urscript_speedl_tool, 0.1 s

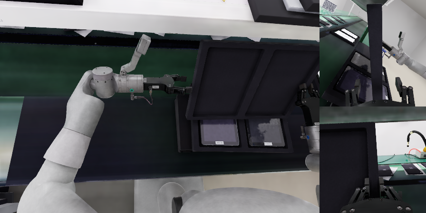R 572 483 263, -4 -12 99, 100 1 4, 19. L 133 487 257, 100 -1 4, 3 -57 -82, 69. Camera 753, 10 94 34, 99 -11 0

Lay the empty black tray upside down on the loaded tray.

speedl(in_tool([0.000, 0.000, 0.000, 0.00, 0.00, 0.00]), a=5) # right
rq_move(255) # right
speedl(in_tool([0.000, 0.000, 0.004, 0.00, 0.00, 0.00]), a=5) # left
rq_move(6) # left
